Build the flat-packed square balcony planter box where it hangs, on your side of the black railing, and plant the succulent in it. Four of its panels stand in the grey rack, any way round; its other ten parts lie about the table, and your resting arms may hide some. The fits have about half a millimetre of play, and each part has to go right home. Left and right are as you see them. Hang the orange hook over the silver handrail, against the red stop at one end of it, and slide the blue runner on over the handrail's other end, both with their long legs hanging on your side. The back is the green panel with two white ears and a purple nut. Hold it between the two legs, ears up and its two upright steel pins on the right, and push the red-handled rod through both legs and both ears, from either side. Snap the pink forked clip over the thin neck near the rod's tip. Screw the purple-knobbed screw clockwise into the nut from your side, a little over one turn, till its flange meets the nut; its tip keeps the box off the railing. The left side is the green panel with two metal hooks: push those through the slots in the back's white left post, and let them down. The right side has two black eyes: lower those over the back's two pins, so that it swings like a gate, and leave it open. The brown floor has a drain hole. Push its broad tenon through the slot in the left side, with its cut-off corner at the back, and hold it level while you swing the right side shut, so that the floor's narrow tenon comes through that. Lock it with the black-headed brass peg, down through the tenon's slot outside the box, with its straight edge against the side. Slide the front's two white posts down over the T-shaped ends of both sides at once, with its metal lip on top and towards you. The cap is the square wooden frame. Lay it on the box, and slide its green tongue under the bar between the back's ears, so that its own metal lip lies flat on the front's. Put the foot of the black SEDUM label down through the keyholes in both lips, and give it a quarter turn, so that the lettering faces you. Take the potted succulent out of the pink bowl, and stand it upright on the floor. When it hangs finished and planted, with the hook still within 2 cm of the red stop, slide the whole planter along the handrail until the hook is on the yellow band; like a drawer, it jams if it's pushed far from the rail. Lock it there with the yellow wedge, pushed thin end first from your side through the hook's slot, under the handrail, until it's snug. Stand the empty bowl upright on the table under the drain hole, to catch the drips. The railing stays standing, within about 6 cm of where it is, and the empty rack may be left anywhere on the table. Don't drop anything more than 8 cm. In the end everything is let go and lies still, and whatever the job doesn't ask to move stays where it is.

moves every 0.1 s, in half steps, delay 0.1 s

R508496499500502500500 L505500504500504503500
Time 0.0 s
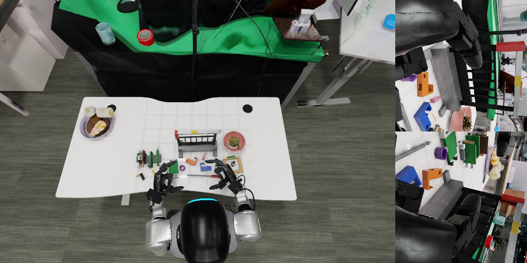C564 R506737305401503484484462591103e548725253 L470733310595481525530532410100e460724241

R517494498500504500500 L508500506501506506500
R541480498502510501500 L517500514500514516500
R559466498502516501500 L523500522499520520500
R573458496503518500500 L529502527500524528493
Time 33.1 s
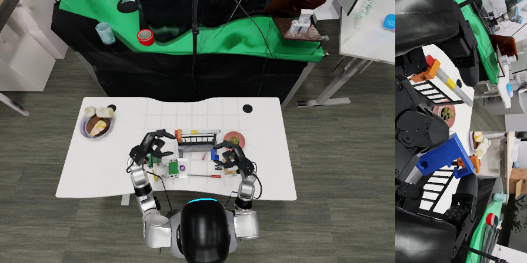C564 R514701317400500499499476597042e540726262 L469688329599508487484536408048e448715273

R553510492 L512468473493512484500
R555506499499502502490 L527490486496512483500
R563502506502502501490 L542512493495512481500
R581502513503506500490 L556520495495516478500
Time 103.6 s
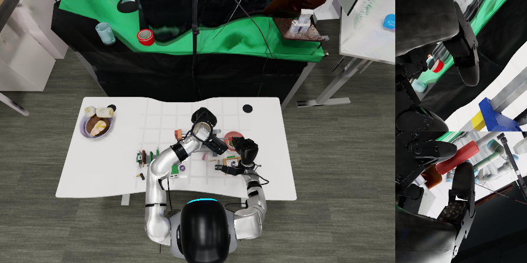C564 R536727348446517582509404526012e556718275 L500697351452588504438469428050e466671299

L499492492491492498500
L498492493491492498500
L496492492491492498500
L497492495494494498500
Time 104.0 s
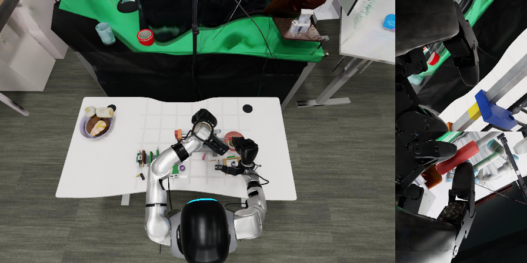C564 R536727348446517582509404526012e556718275 L500698349452588496440464428050e467671299

L498490499
L500490503
L500488503
L500488503
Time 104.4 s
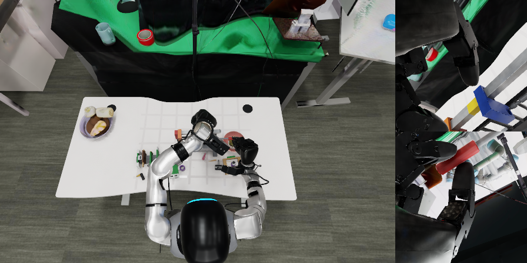C564 R536727348446517582509404526012e556718275 L499698348452587493441462428050e467671299

L500488503
L499492504
L497496503
hold
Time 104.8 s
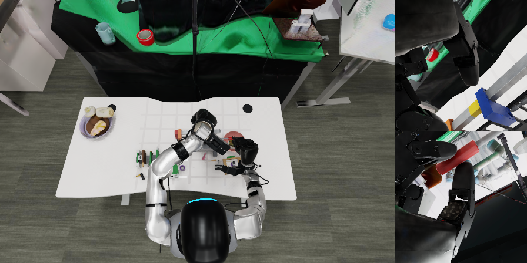C564 R536727348446517582509404526012e556718275 L499697348453588494441463428050e467670299

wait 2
R499500502
R499498502501500498491
R500500503501500496491
R500500500
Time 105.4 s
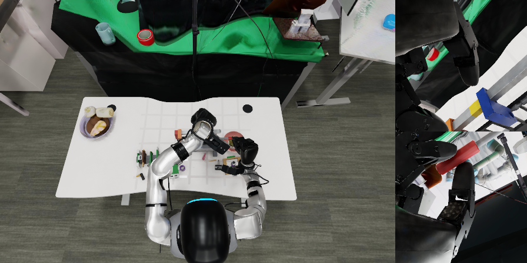C564 R536726348446517582509404525012e556718275 L499697348453588493442463427050e467670299

hold
hold
hold
hold
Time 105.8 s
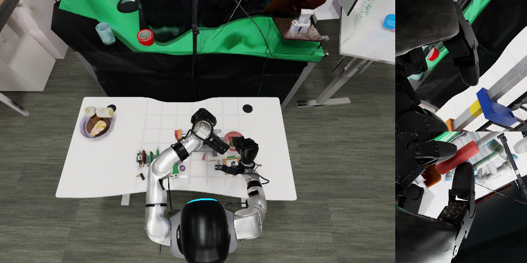C564 R536726348446517582507403525012e556718276 L499697348453588493442463427050e467670299

hold
R500502500500498497491
R500504500501498496491
hold
hold
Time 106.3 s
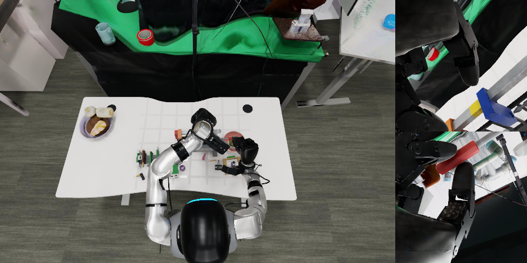C564 R536727348446518582505403525012e556718276 L499697348453588493442463427050e467670299

hold
hold
hold
hold
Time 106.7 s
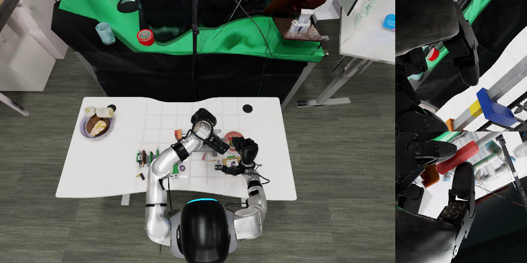C564 R536727348445518582505403525012e556717276 L499697348453588493442463427050e467670299

hold
R500498500
R499496502
R494496501
R493496499
R492498501
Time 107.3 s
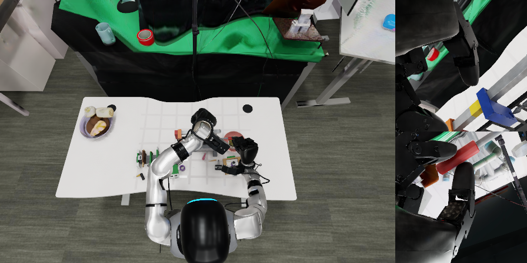C564 R535726348445518582505403525012e556717276 L499697348453588493442463427050e467670299

R490502499
R488504498
R486502498
R484502497
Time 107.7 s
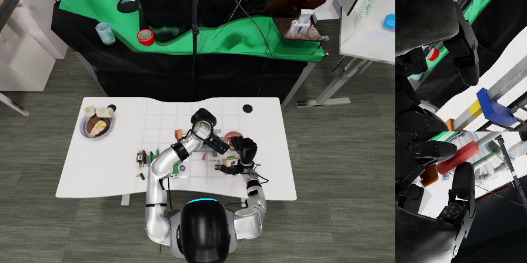C564 R534726349446518582505403524012e555718276 L499697348453588494442463427050e467670299

R484502497
R487502497
R490502499
R496502499
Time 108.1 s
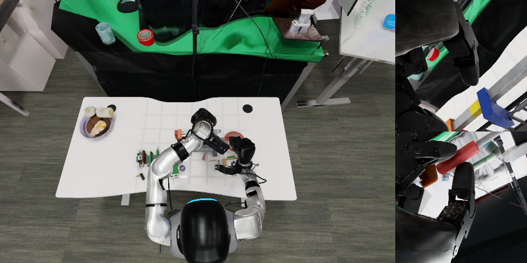C564 R532726348446518582505403525012e555718275 L499697348453588494442464427050e467670299

R496502499
hold
hold
hold
hold
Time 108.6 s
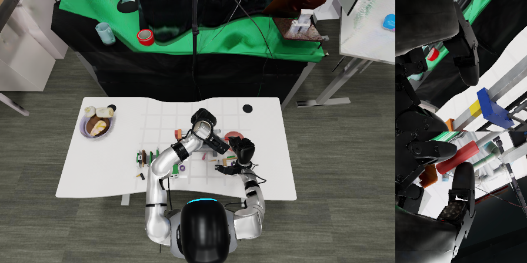C564 R532726348445518582505403525012e555719275 L499697348453588494442464427050e467670299

hold
R503500500 L502500501500498497500
R506500499 L503502503501496493500
R506500499 L506504505502488486500
R506500499 L509506508502482478500
R506500499 L508512509502476473505
R506500499 L505514512502472470505
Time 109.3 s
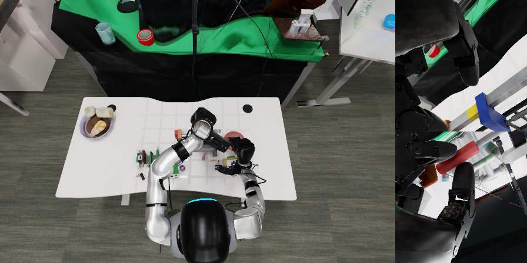C564 R532726348445518582505403525012e555719275 L500696349461592493444470423050e468671299

R504500501 L503514513502468470506
R504500501 L501514511502468470506
L499512507500466472506
L498512506502466473506
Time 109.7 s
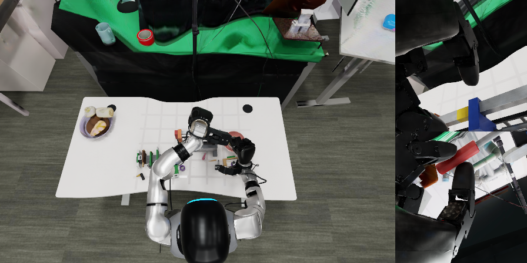C564 R532727348445518582505403525012e555718275 L500698352480597488454480413051e468674299

L500510503503466474507
L500508503503466474506
L504502501506468477507
L505500504508468478506
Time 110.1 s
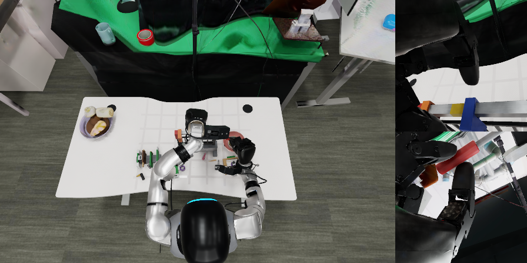C564 R533726348445518582505403525012e555718275 L499699352499599487471487405052e469676299

L502502504511466481507
L500506503513464482507
Re491506495 L495512503512470486506
Re491506495 L493514502508478491506
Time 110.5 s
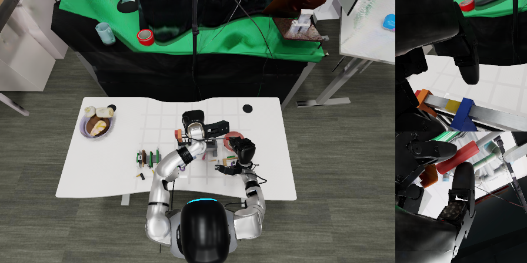C564 R533726348445518582505403525012e555718275 L498699352513599494489495401054e471678299

L490516502507482495505
L494514501505486497505
R497502497 L494514501506490499505
R497502497 L494514501504492501505
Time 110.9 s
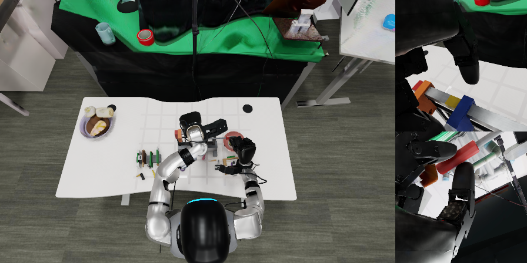C564 R533726349446518582505403524012e554719275 L496701353519598498501498400055e471681299

L497510500503496503505
L500506500503498503505
L500504500
L500504500
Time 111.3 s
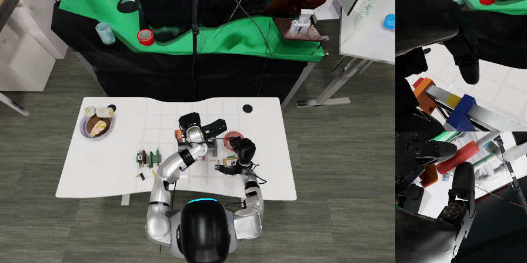C564 R533726348446518582505403525012e554719275 L496702353520598499504499400055e471682299

L500506500
L500506500
hold
hold
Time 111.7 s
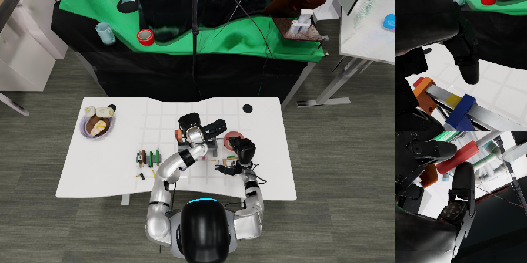C564 R533726348445518582505403525012e554719275 L495702353519598500505499400056e471682299

hold
hold
hold
hold
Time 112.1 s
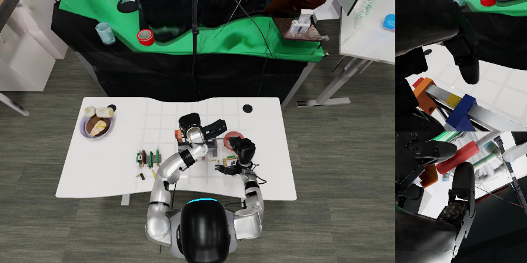C564 R533726348445518582505403525012e554719275 L496703353519598500504500400056e472682298

L501508498
L501516498
L500524500503500500496
L502526501
L502518501
